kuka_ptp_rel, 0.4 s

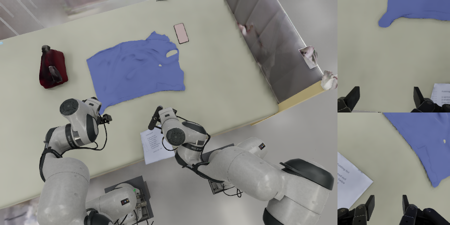R joints 17 -32 30 -170 -11 159 8, 316 -71 200, 43 -4 -90, 65 -68 34, 51. L joints 3 -21 -6 -154 -2 135 -6, 392 283 212, 2 1 -100, 7 -100 -1, 89. Camera 76 3 1226, 25 -9 -96, -32 -95 0

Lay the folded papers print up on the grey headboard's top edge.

R: PTP_REL {A1 -5.62, A2 -7.03, A3 25.55, A4 -3.28, A5 -7.11, A6 4.20, A7 16.78}
R: GRIP(50.0)
L: PTP_REL {A1 2.18, A2 -0.83, A3 3.93, A4 3.45, A5 2.07, A6 -4.43, A7 5.45}
